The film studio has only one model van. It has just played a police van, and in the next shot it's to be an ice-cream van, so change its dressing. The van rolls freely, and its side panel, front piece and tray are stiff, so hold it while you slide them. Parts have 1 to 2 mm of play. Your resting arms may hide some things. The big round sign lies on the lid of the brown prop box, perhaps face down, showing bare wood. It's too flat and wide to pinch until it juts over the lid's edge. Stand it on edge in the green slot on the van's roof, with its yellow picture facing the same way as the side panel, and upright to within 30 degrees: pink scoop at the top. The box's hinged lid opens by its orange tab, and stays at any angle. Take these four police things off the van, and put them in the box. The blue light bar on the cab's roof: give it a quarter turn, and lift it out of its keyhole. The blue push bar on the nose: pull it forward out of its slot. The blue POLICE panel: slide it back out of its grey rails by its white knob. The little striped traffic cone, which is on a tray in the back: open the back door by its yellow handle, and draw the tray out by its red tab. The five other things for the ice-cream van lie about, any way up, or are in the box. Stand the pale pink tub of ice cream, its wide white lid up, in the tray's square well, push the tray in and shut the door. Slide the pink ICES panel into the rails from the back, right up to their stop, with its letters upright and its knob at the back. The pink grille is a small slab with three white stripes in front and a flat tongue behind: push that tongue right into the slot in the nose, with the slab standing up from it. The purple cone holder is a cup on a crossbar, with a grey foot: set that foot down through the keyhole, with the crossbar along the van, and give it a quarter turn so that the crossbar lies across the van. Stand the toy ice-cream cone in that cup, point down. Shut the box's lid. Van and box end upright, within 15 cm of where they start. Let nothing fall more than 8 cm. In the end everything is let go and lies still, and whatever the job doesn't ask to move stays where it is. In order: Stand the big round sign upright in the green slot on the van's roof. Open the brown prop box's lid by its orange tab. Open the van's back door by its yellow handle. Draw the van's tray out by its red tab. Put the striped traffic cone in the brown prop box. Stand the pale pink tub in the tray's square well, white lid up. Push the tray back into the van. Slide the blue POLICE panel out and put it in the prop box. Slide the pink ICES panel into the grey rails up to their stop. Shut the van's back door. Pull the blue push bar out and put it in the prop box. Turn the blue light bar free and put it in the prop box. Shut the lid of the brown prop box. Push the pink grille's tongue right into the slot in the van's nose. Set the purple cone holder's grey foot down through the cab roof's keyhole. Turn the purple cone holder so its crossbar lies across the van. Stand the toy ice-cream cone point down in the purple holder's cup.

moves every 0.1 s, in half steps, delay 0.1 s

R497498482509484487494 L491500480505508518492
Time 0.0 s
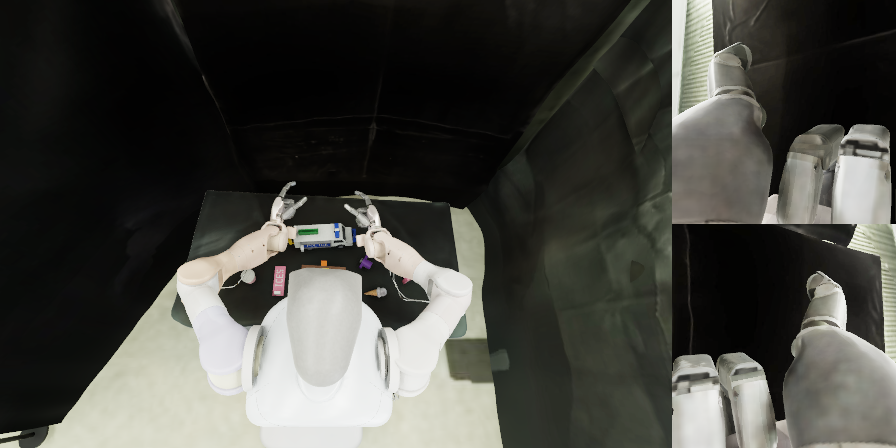C564 R520755399413489549460455420095e593720299 L470750406584487552454532583098e400716305

R492496462519468477494 L482500463510514534492
R491492450524458469489 L467498452515518547490
R489492441530448460491 L465496440517522557493e440450459
R493496436530448458489e522472491 L459494440517522559491e441450453
R493498434530450458492e520476491 L459498440517522559493
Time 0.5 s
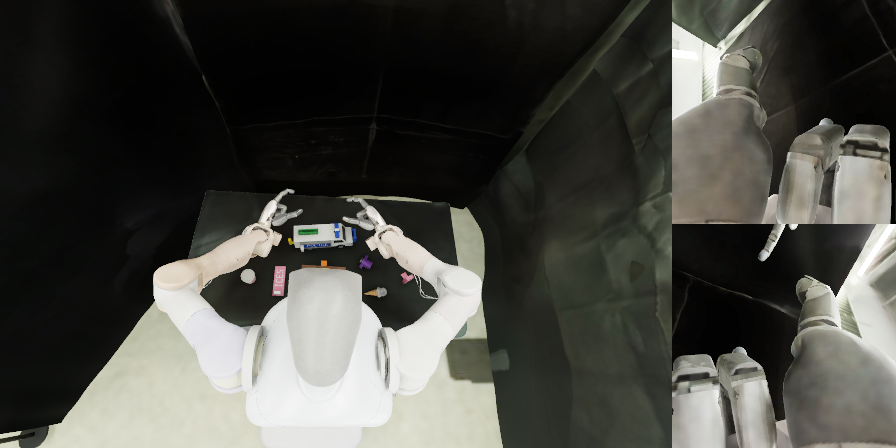C564 R517754386401509512486482402078e598713298 L465750392591519537462504593081e389705299

R494508426530450456488 L463496438517522557490
R496512422530450454491 L463496438517522557493
R496518418528452452489 L463494440517522559491
R494522416529454450492 L463494440517522557493
R487526415531458450489 L463494440517522557491
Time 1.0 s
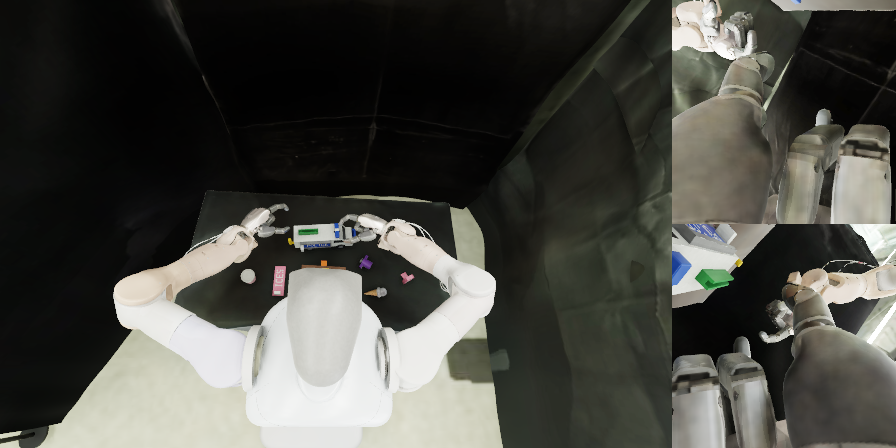C564 R514758364419554475533506406055e602704297 L455749374574563524492474596062e378690285

R479526413531460448492e513472489 L465496440517522559494
R465528412533466446488e506474496 L465494440517522557491
R453530412537470446491 L463494438517522557493
R441532413539472446488 L471496453514518545494
R433534413541476446491 L480496469510512532500
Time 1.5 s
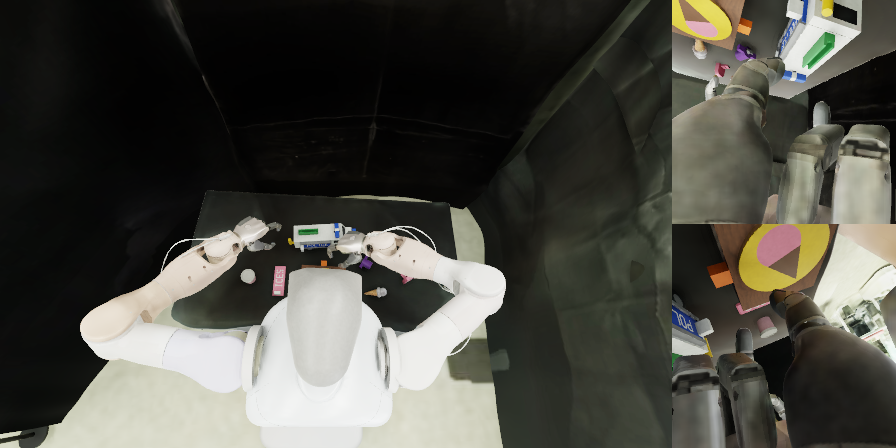C564 R504766338468593480567507426032e603695297 L447749357536590523531465588044e372686268

R446526431534482458492 L489498483505506516500
R459518450522486471500 L496498496
R479510477511492483500
R496502494
hold
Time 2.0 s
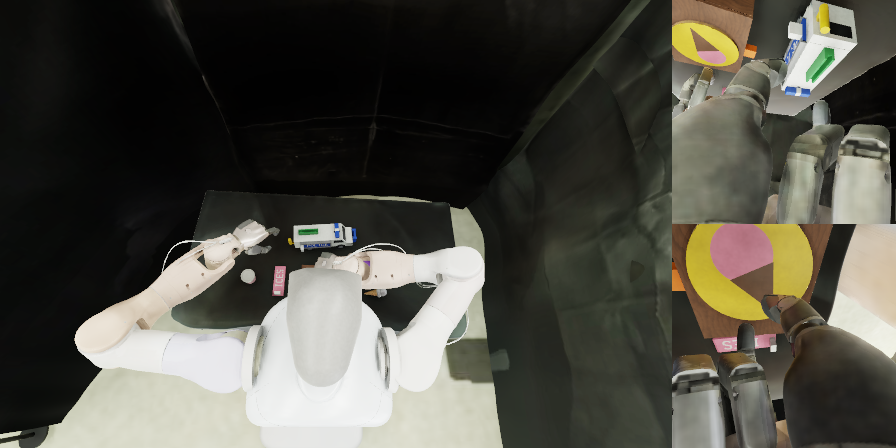C564 R493772324498600499577501437021e592693308 L445748354527593525538466586041e371687264

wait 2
R500512502
R500526500
R500538498
R500546498500500502500
R500538498
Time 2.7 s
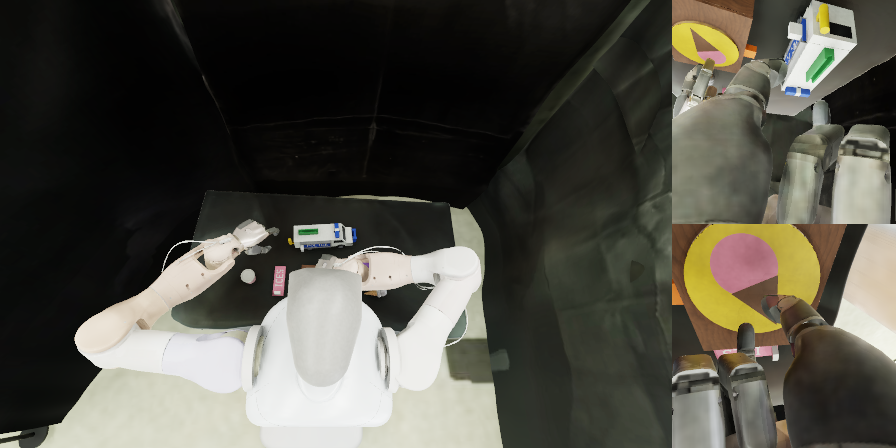C564 R494778325498600499577501437021e591695309 L445748354527593525538466586041e371687263

R500526498
R500518498
R500512498
R498510500
R498510500
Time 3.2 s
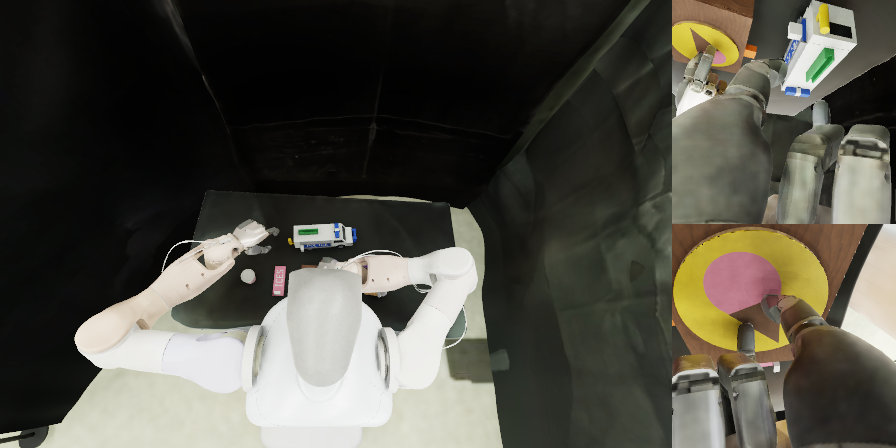C564 R494784324498600499577501437021e589699310 L445748354527593525538466586041e371687263

R510506499
R500500500
R500500500
R504504500
hold
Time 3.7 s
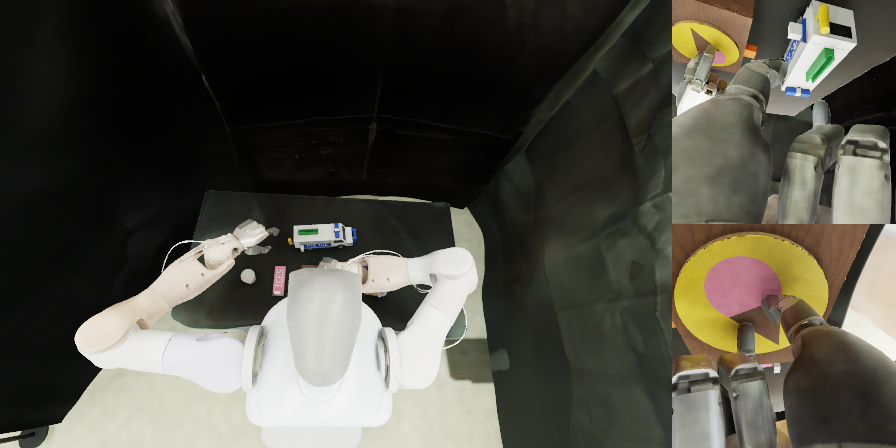C564 R494784324498600500577502437020e590699309 L445748354527593525538466586041e371687263

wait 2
R498504500
R494508498
R506506498
R500500500
R500500500
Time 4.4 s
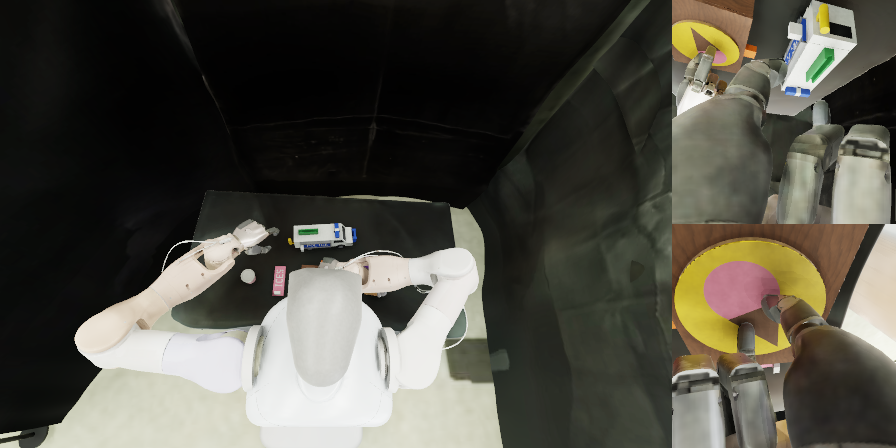C564 R495784324498600500577502437020e590699309 L445748354527593525538466586041e371687263

hold
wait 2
R492502500
R486506501500500502500
R502504500
R500500500
